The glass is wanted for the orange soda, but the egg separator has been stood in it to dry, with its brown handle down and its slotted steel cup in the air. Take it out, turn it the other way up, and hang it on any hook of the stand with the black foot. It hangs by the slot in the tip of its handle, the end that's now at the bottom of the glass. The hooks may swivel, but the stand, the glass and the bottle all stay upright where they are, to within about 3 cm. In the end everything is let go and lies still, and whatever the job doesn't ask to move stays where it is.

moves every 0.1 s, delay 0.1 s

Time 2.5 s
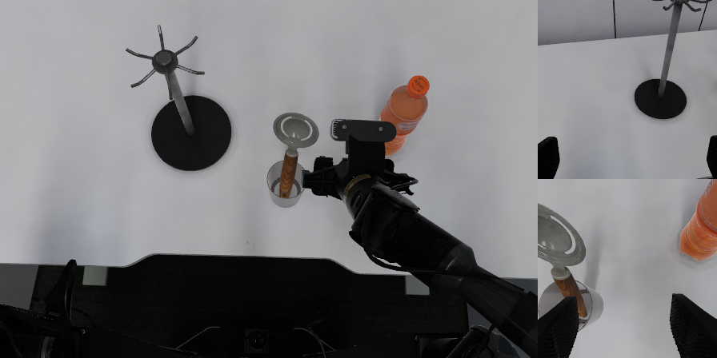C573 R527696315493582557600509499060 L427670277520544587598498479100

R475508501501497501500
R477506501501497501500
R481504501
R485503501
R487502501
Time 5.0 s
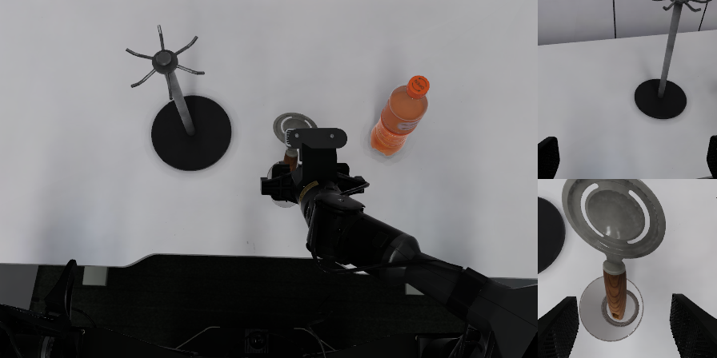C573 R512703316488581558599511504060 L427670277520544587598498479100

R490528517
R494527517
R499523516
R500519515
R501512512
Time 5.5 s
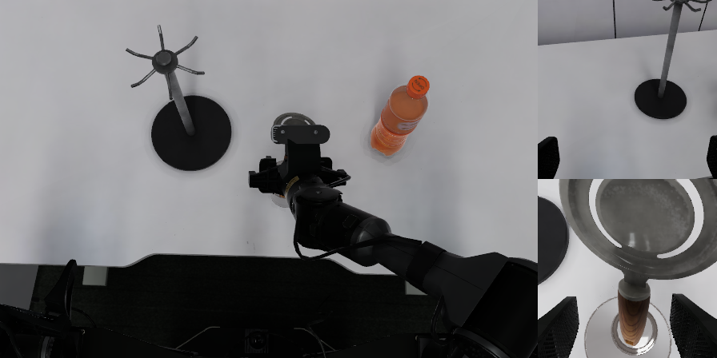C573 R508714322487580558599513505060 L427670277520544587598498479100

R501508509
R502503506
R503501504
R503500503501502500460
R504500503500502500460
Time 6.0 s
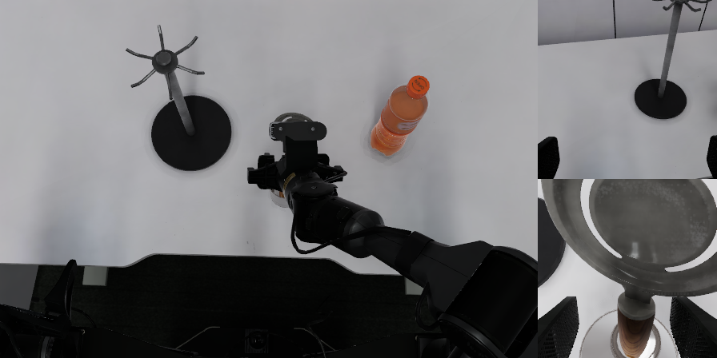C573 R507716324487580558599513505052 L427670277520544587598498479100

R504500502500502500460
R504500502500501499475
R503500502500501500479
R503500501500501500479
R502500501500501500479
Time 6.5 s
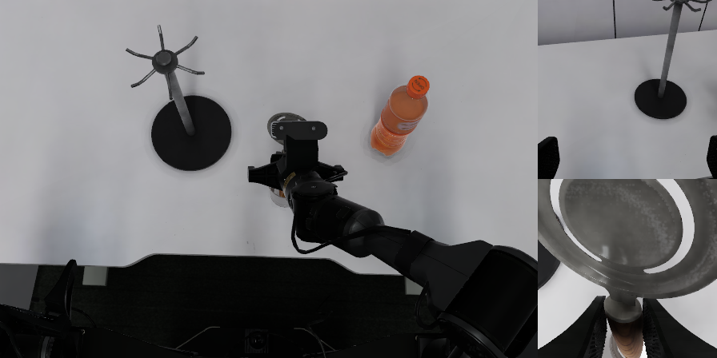C573 R508716325487580559599513504023 L427670277520544587598498479100

R502494501 L502497501499500497500
R502488502 L503494502498500495500
R501474505 L507487504496500489500
R502460507 L511481507495500484500
R503466505 L510484506496501486500
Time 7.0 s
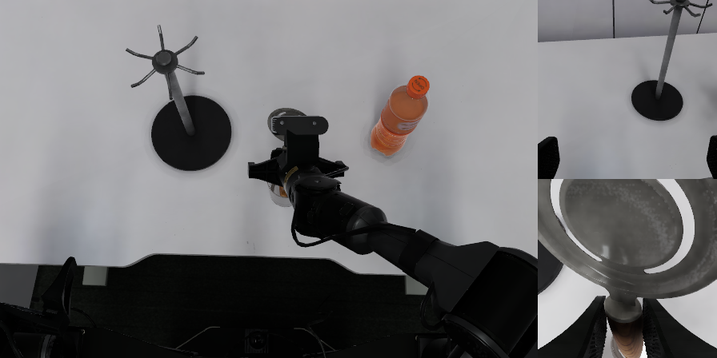C573 R507711326486580559599514504023 L428667277523545586597489480100

R504462505 L513479510494501483494
R504457505 L515473514493501480494
R506452506500502501490 L517464524492500479492
R507454505499503504490 L518459532491499481495
R510467503498506507490 L515463537493499487492
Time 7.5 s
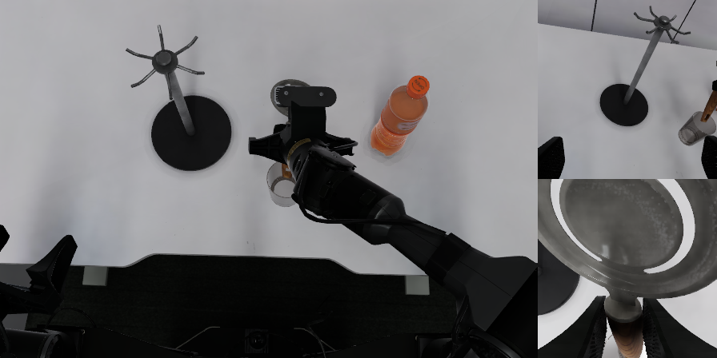C573 R509696329487580559599514502023 L433658282532548581593467482092

R510477501498508509490 L513468539494499491494
R510484500498509510490 L510472539496499494500
R507488499499507508490 L507480528498500496500
R507489499499508509490 L508483529498500496494
R509489499499509511490 L510484533496499496494
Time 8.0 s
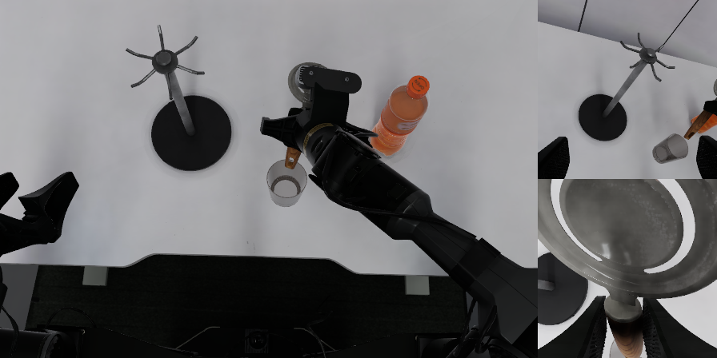C573 R513688330485579559597524492023 L437647297537552577589457486083

R510489499499510513490 L512482539495498495500
R511488498499511515490 L516484540494497492500
R511487499499512516490 L521486539493498488500
R508488499499510514490 L520490530494499488500
R509487499500511515490 L526491526492498485494
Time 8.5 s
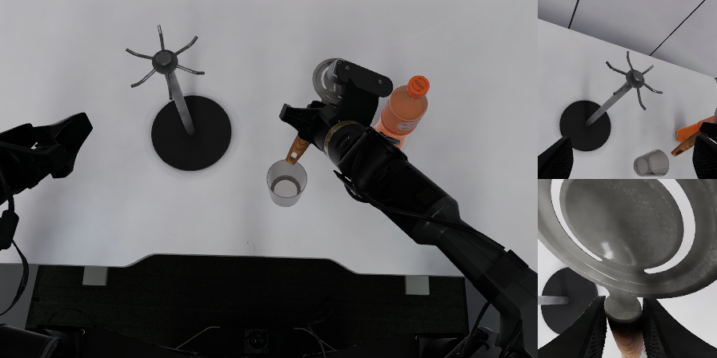C573 R519685330482578560588540475023 L443642311540555573585447494081

R510486499500513517490 L532492524489498482494
R513484499500515520490 L538493524487497479494
R514483499500515521490 L541495523486497479500
R513483499500515521490 L543496521485496480500
R513483498500515521490 L544498520484496480500
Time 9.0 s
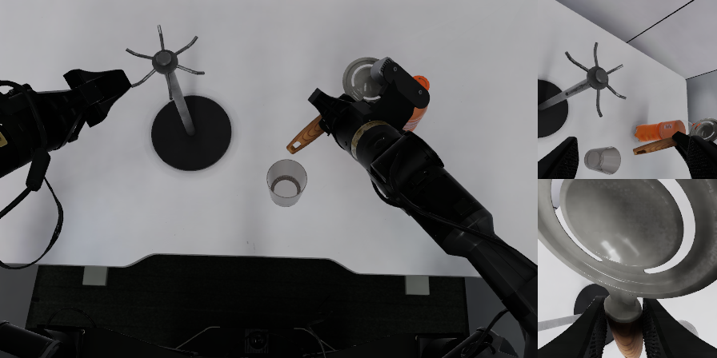C573 R525680330478574564570558458022 L458641320551558563570429509073

R507487499500510515490 L531497513490497486500
R508487499501510514490 L532498512490498487495
R510486498501511516490 L537499512488498486495
R508487498501509514490 L531500510490498488500
R508486499501509515490 L534502509488497488500
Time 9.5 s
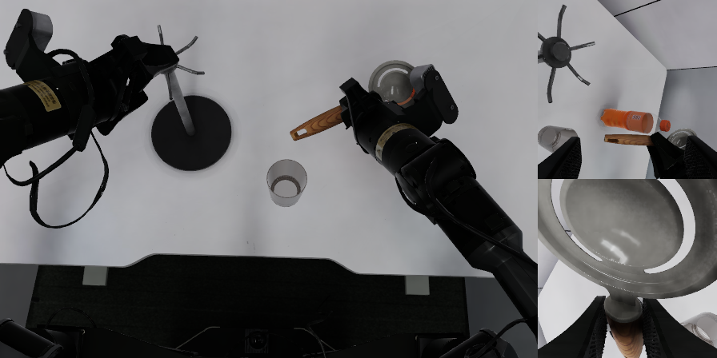C573 R530676329475569568549569447022 L471642325558560555556421526069

R509486499502510516490 L539502509487497487500
R508487499502509513490 L534501508489498489500
R508486498502510514490 L536504507488497488495
R510485498502511516490 L540505506486497488495
R509487498502509514490 L535503504488498489500
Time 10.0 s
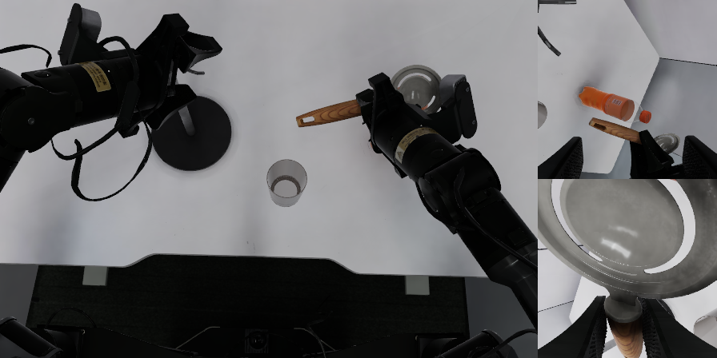C573 R534672329474564572530576442022 L484644328564560548544421542065

R509487498502509515490 L537505503487497490500
R510486498502510516490 L541506502486497490500
R509487498502509514490 L537505501487497490500
R509486498503509514490 L538508500486497491495
R509486498503509514490 L540509499486497491495
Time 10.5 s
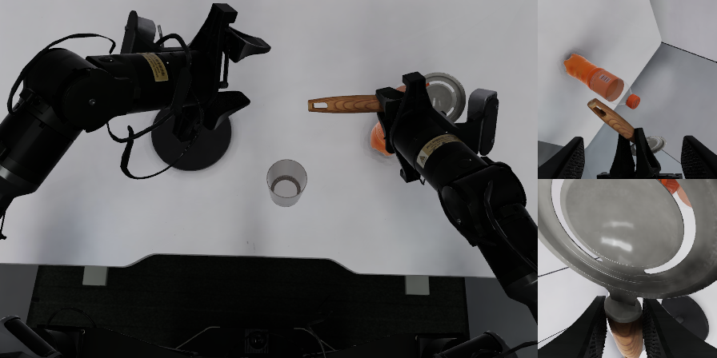C573 R539668328473559576508580441022 L498648328568562539533426559063

R508487498503508514490 L538508498487497491500
R505489499502506511490 L535508497488497492500
R503491499502504508490 L530506497489498493500
R501493499502503506490 L526504497491498494500
R501493499503502505490 L522503497492499495500
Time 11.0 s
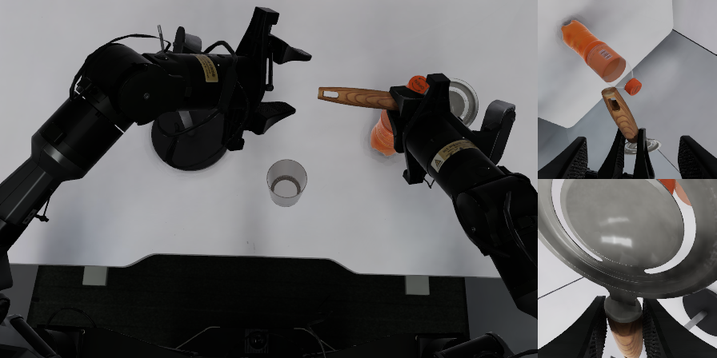C573 R542666327473556579494581441022 L509652327571562533525434571060

R501494500503502504490 L519502497494499496500
R500494500503501504490 L516501497495499496500
R500494500502501503490 L514502497496500497500
R499494500502501502490 L513501497496500497500
R499494500502500502490 L513501497496500497500
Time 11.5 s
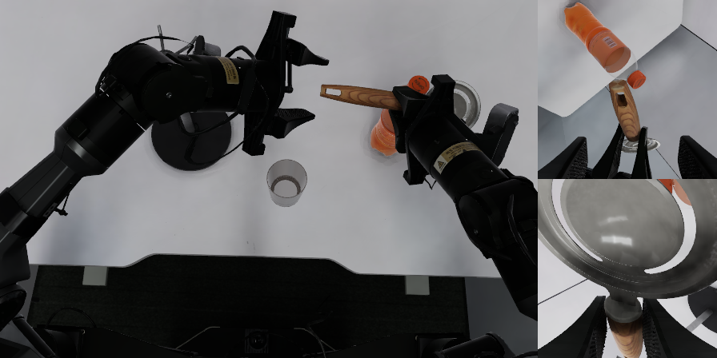C573 R542666327474555579490580441022 L515654327572563529522439576060

R499494500503500502490 L513501497496499497500
R498495500 L513501497497500497500
R499497500 L510500498498500497500
L507499499
L506498499
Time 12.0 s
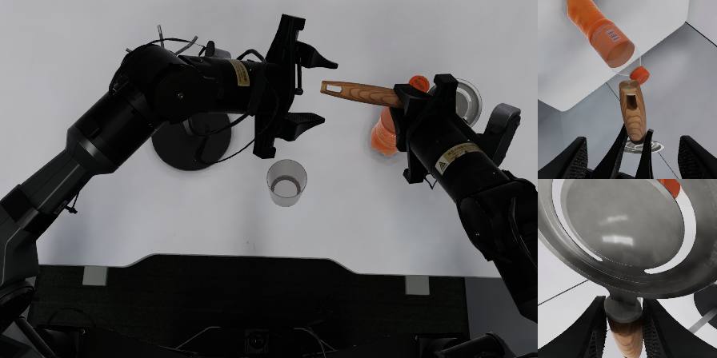C573 R542664327473552581489582444022 L517655326573562527520442579060

L505498499
L505498499
L505499499
L504499499
L503499499
hold
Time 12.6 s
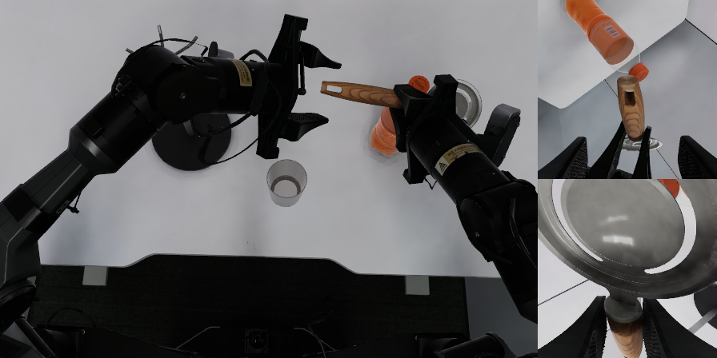C573 R542664327473552581489582444022 L518655326574561527519442579060

hold
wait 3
L504503502500499499500
L509507503500498497500
L517514506499497496500
L523521507498497495500
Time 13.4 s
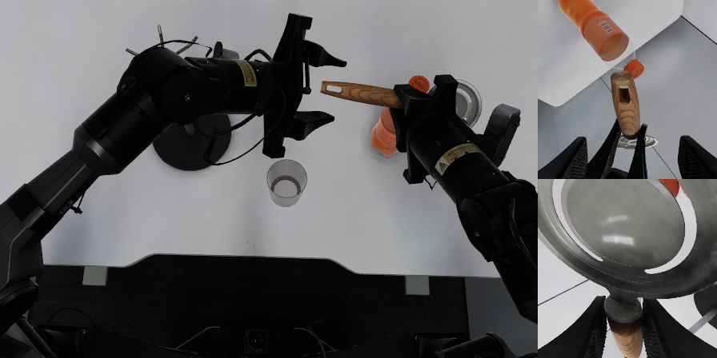C573 R542664327473552581489582444022 L522655327576558529516440579060

L525525508498498497500
L524525508
L519520507
L516513506
L511506505
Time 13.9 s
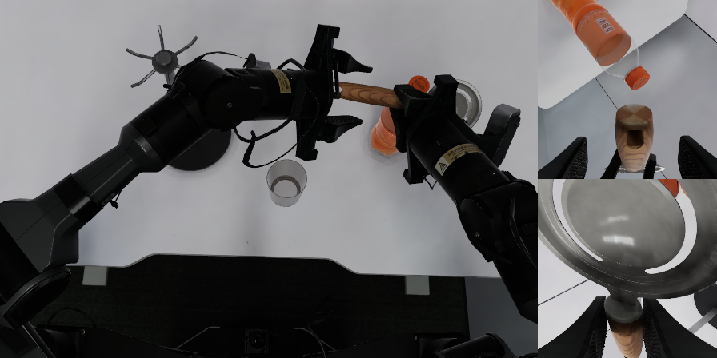C573 R542664327473552581489582444022 L531665329577557528514442580060

L507503504
L503501502
hold
L500500501501500500460
L499500501501500500460
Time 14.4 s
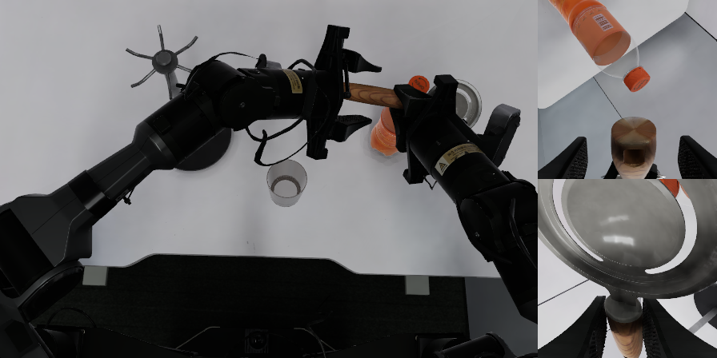C573 R542664327473552581489582444022 L533665330577557529513442581046

L499500501501500500460
L499501500501500501473
L499501501501500501477
L499501501500500500477
L499501501500500500477
R500500500499500500535
R500500500499500500535
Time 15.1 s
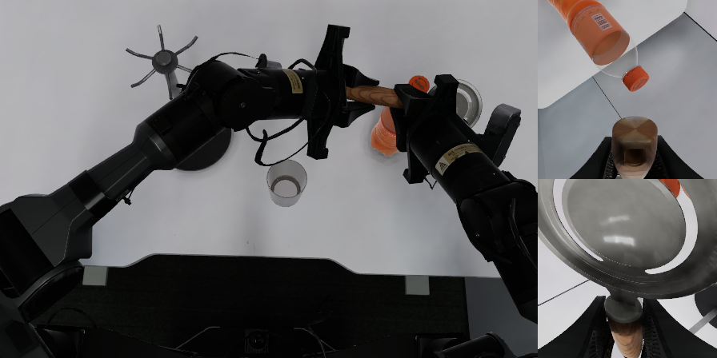C573 R542664327473552581489582444026 L534665330577557529513442580024

R500500500500500499527
R500500500500500499508
hold
hold
hold
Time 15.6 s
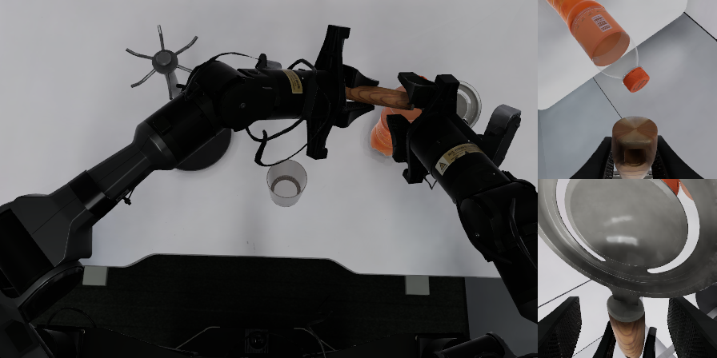C573 R542664327473552581488582444056 L533666330577557529513442580024

R503496492 L495499499502501501490
R505491484 L490498497504502502490
R509485474 L481496494508505504490
R512482468 L474490492511507505490
R511484470 L475487492511507504490
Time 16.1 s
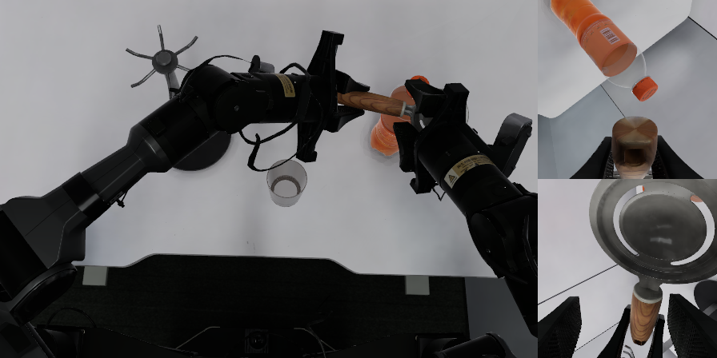C573 R545659321473551582488582445056 L529668329575559528520438576024

R510487474 L470488491513509506490
R508489477 L464491488515511508490
R506494485 L460494486517513510490
R503498492 L459496484517514510490
R501501497 L460498484518514510490
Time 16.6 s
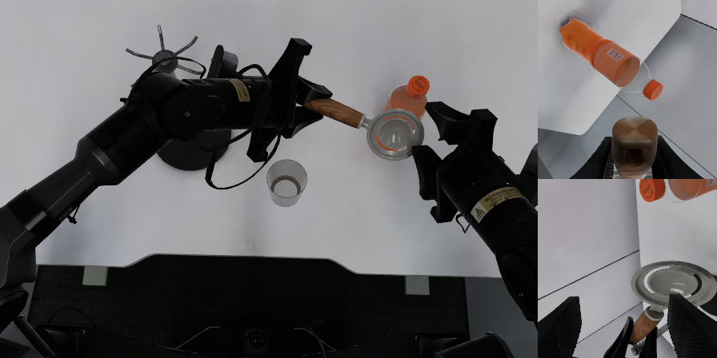C573 R547654312473551582488582444056 L514666326573561531537427557024

L461499484518514510490
L462500485517515510490
L463501486517515510490
L465503486517515511490
L466504486517515511490
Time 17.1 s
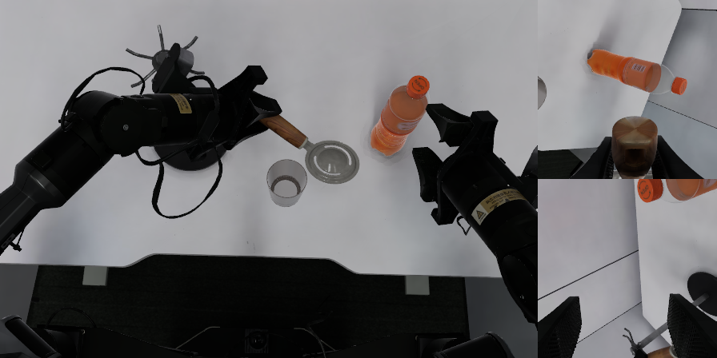C573 R547654312473552581488582444056 L499667322571562532554422532024

L467504487517515511490
L468505488517515510490
L470505489517515510490
L472505490517515510490
L473505492517514510490
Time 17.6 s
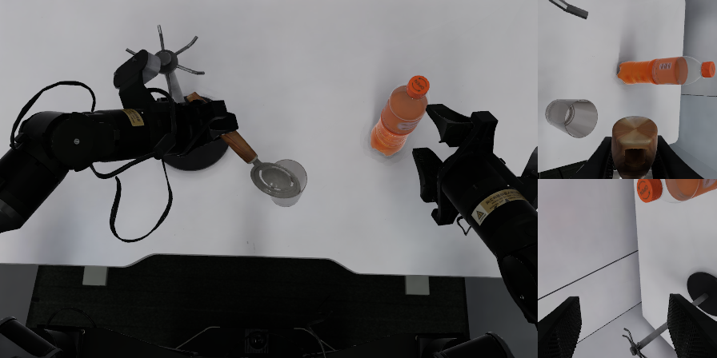C573 R547654312473552581489582444056 L485670320568564534568427501024

L473505493517514511490
L474505495517515511490
L475505496517515511490
L476504498517515511490
L477504499516514511490
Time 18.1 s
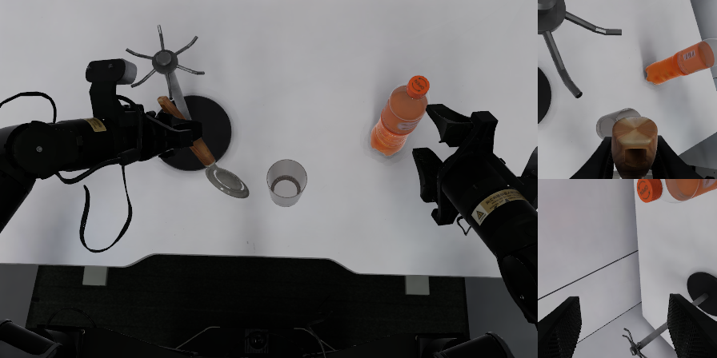C573 R547654312473552581489582444056 L473674320565566538576442470024

L477503501516514511490
L477503503516514511490
L477502505517514511490
L477501506517514511490
L477500508516514511490
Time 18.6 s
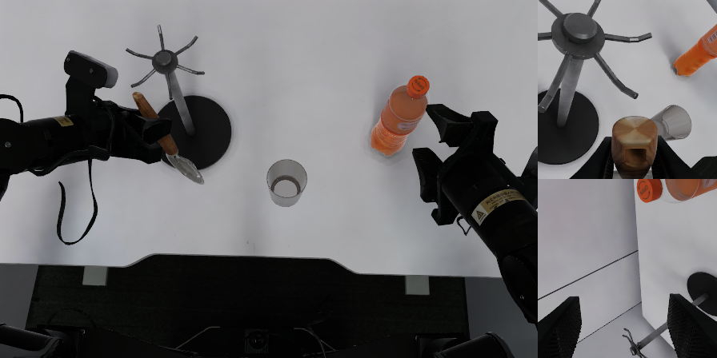C573 R547654312473552581489582444056 L461676324561566544575467443024

L479499508514512511490
L486500505510510508490
L489500505507508506490
L491500505506507505490
L493500504505506504490
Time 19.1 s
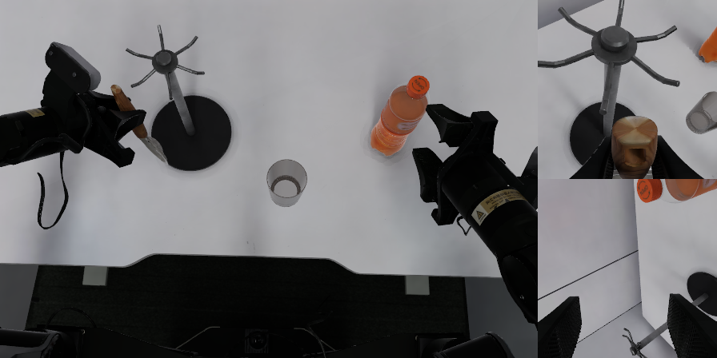C573 R547654312473552581489582444056 L453677328559565548571487431024

L495498504504505503490
L496498503503505502490
L498498502502504501490
L499497502502504501490
L498497503502504501490
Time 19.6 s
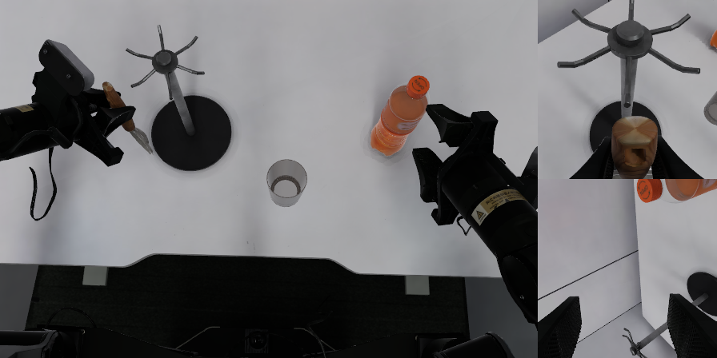C573 R547654312473552581489582444056 L449677330557566549568496427024

L497497503502504501490
L500497502501503500490
L502496500
L504496499
L504496499
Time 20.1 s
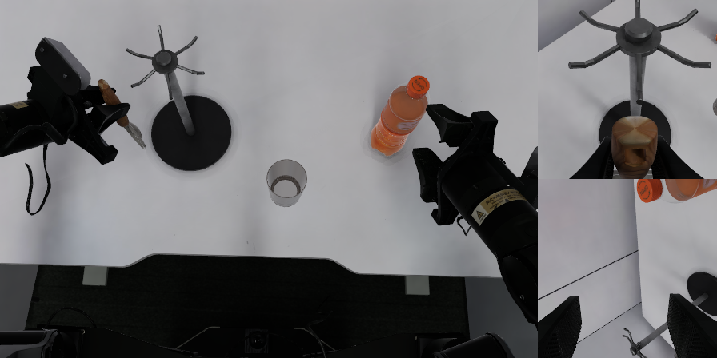C573 R547654312473552581489582444056 L448678332556566550567500425024

L504496499
L504497499
L503498499
L502499499
hold
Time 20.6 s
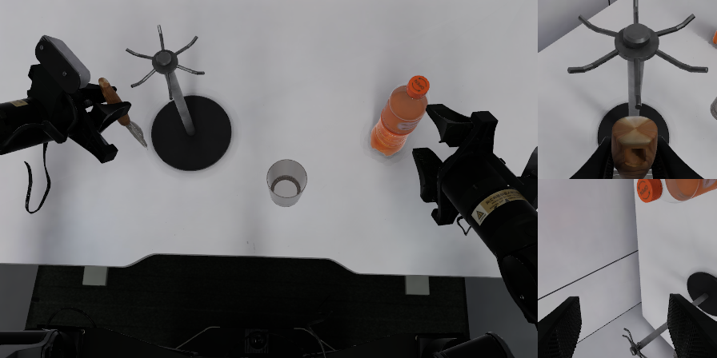C573 R547654312473552581489582444056 L448677332558565549566499425024

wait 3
L503504501
L505507502501501500490
L507512503
L508515504
L506516503500501500490
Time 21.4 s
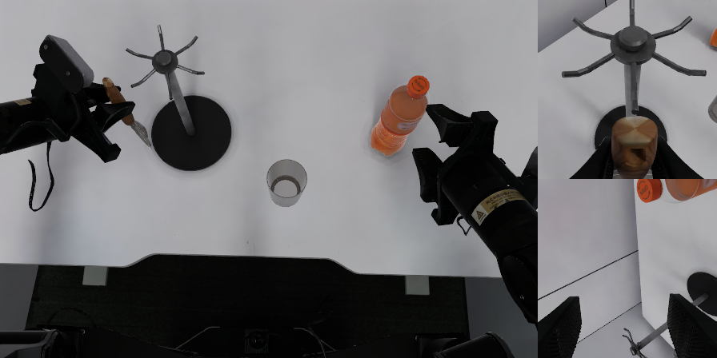C573 R547654312473552581489582444056 L450679332559564549565498424024

L505514503
L504513502
L504512501
L504512501500500500490
L505512501
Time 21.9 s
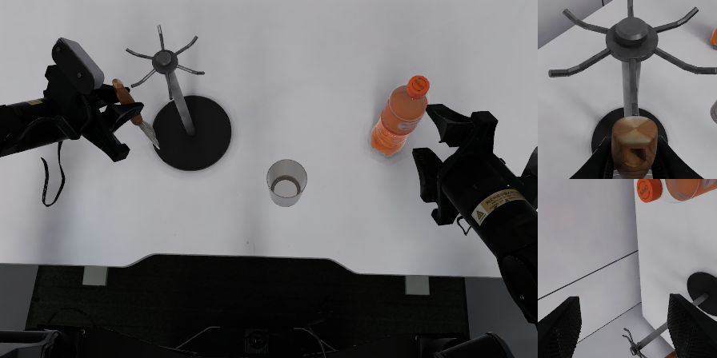C573 R547654312473552581489582444056 L452682334560564548564498423024

L503510500
L502508499
L501506499
L501505498
L501505498
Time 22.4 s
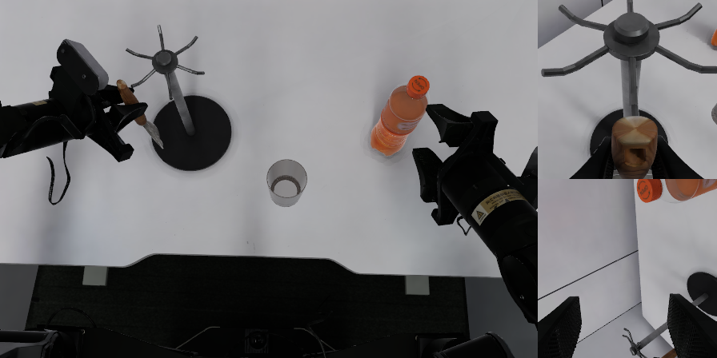C573 R547654312473552581489582444056 L452683334561563548564498423024

L501505498
L500504499
L500503499
hold
hold
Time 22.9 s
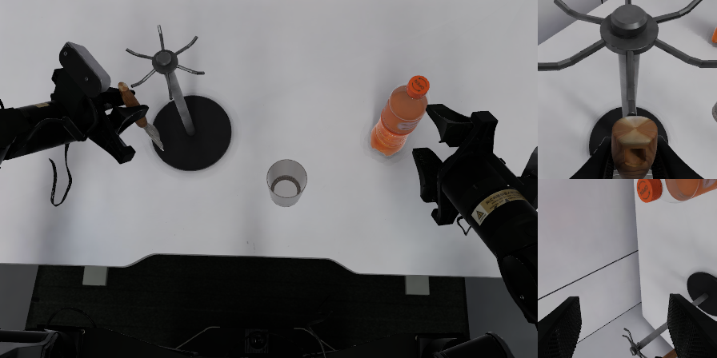C573 R547654312473552581489582444056 L453685334560564548564498423024

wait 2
L500500501
L501500502
L502500504
L504500505
L505499507
L506497509
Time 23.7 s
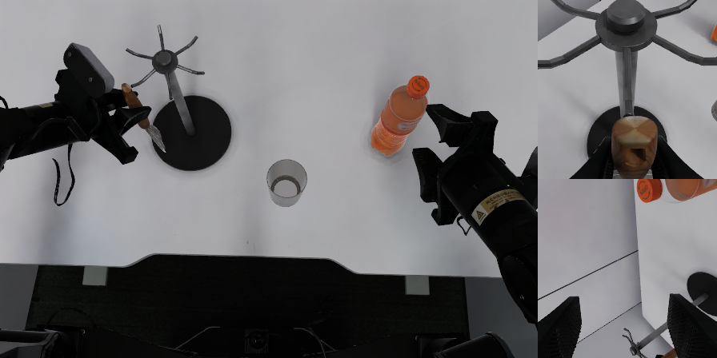C573 R547654312473552581489582444056 L454686334560564547564497423024

L507496510
L508497510
L506498508
L505499508
L505500508
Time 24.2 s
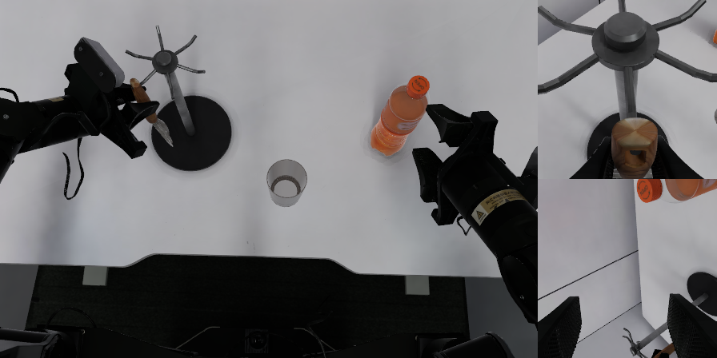C573 R547654312473552581489582444056 L456686337560564548563498423024

L504500507
L502500505
L501501504
L500500504
L500500503
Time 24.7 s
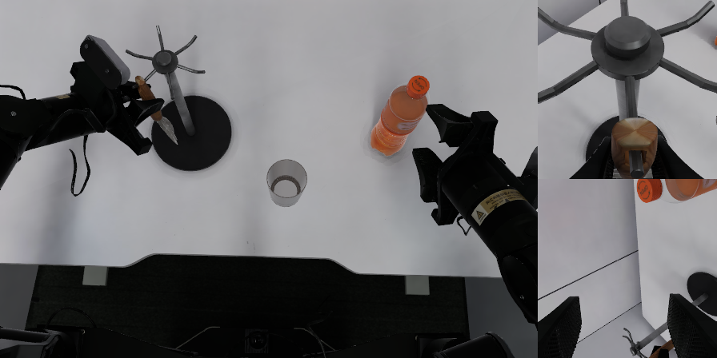C573 R547654312473552581489582444056 L458687338560564548564498423024

L500499502
L499499502
L500499502
L500499502
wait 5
L499499500500500500527
L499499500500500500527
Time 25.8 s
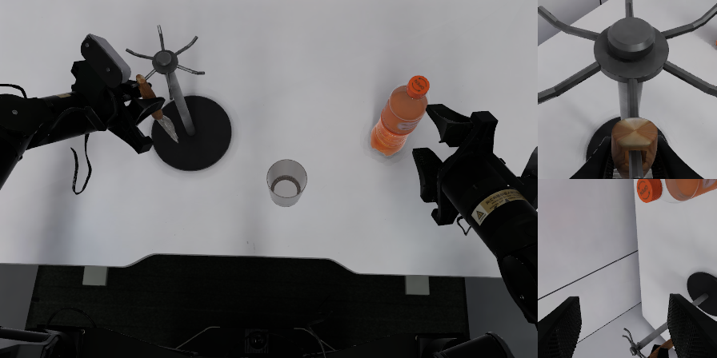C573 R547654312473552581489582444056 L458688338560564548564498423028

L499499500500500500521
hold
hold
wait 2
L498498497
L497496496
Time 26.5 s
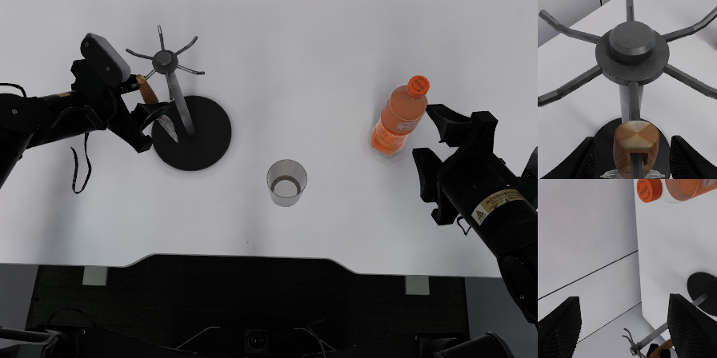C573 R547654312473552581489582444056 L458687339560564548564498423049

L491490492
L487484487
L483477481
L481475478
L484478480
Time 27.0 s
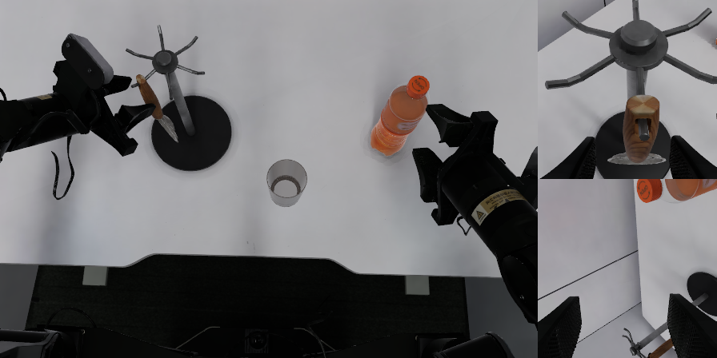C573 R547654312473552581489582444056 L452683336559564549564499424049

L487483484
L493489490
L498494494
L500496496
L500497497
